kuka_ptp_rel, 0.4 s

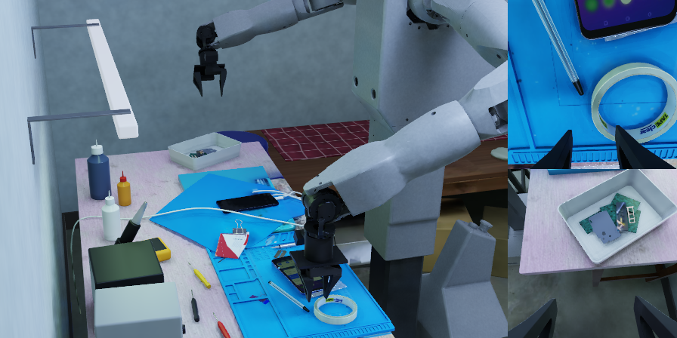R joints 8 -73 6 76 -27 17 81, 452 -553 161, 5 69 -73, 100 -6 0, 63. L joints 38 78 -69 -89 -5 10 59, 446 555 58, 0 0 -100, -100 -1 0, 35. Camera 885 1792 888, -22 -89 -39, -97 24 0

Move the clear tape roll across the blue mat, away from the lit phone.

R: GRIP(64.2)
L: PTP_REL {A1 -3.53, A2 -0.54, A3 3.59, A4 1.24, A5 2.67, A6 4.84, A7 -0.67}
L: GRIP(35.6)
